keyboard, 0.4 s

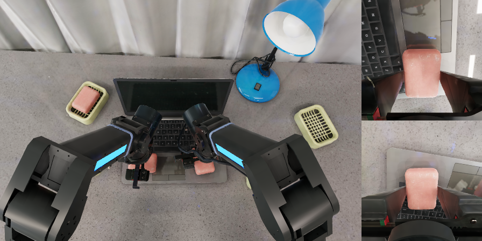R 80 810 187, -1 100 0, -98 -1 -18, 55. L -93 809 182, 0 100 -1, -8 -1 -100, 55. Camera 844, 2 93 36, 100 -2 0

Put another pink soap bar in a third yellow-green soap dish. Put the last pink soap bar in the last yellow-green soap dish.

R> d36 r53 s1 q1 x41 L> a27 r50 q3 x40
